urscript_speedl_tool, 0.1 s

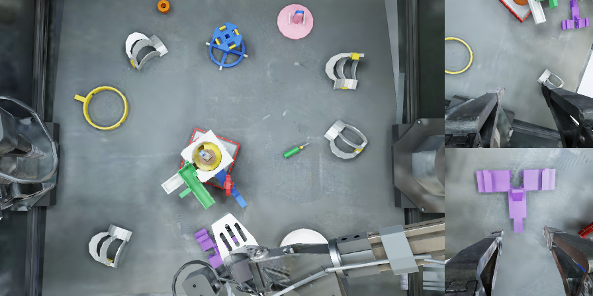R 25 650 -160, -18 98 -9, -51 -1 86, 45. L -270 467 -7, 46 89 -3, 39 -23 -89, 43. Camera 721, 0 100 6, 100 0 0

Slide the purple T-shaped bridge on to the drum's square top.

speedl(in_tool([-0.002, -0.002, -0.011, 0.00, 0.00, 0.00]), a=5) # right
rq_move(68) # right
speedl(in_tool([0.007, 0.005, -0.003, -0.02, -0.05, 0.02]), a=5) # left
rq_move(69) # left
